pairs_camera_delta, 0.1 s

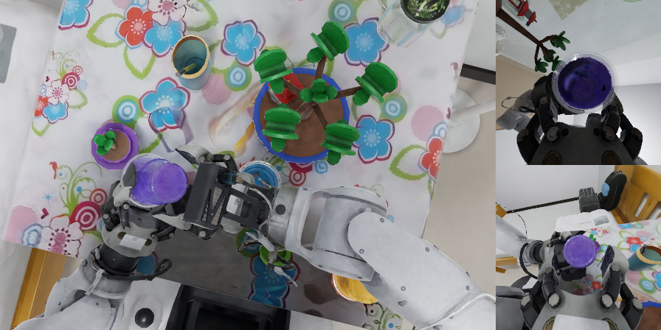R -107 24 634, -94 -24 23, 28 -94 20, 85. L -118 23 654, 53 -80 -27, -78 -34 -52, 77. Camera 849, 2 -6 -100

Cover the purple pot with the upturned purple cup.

R: position x=-8 y=-1 z=+1 rotation rx=+0.0 ry=+0.1 rz=+0.0 grip=+1 | L: position x=+0 y=+0 z=+0 rotation rx=+0.0 ry=-0.1 rz=+0.1 grip=-7
